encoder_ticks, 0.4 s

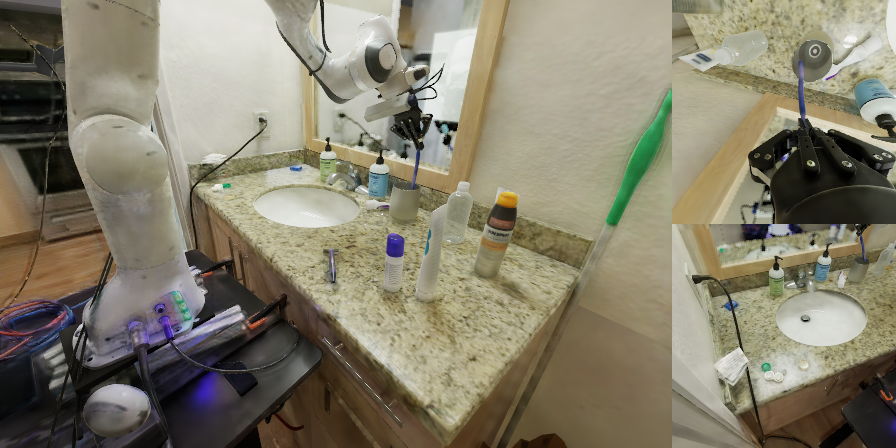R joints -5 14 -7 -111 -23 152 4, 700 -170 218, 41 -30 -86, 6 95 -30, 7. Camera -101 -568 383, 66 60 -45, 68 -74 1
1989,2207,1968,790,1791,3773,2097,7

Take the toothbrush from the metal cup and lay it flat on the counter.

1983,2182,1985,815,1843,3704,2040,0
